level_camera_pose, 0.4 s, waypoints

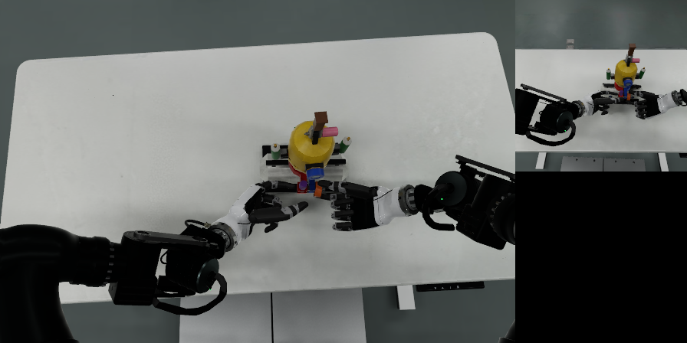R 119 864 235, -86 5 51, -4 99 -16, 48, tips -42 118 190, -43 182 204, -49 122 152, -69 128 142, -89 134 133. L 72 829 215, 93 -4 37, -25 66 71, 58, tips 37 84 198, 40 174 210, 44 111 155, 66 115 148, 87 119 142. Camera 959, 0 95 30, 100 0 0
R530716309414505551496599484048t500500500i500500500m500500500r500500500l500500500 L518707304593496537475566571058t500500500i500500500m500500500r500500500l500500500

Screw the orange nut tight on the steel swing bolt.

R530715309414484548499595530053t500501500i500499500 L518707304593496537475566571063t500501500i500499500
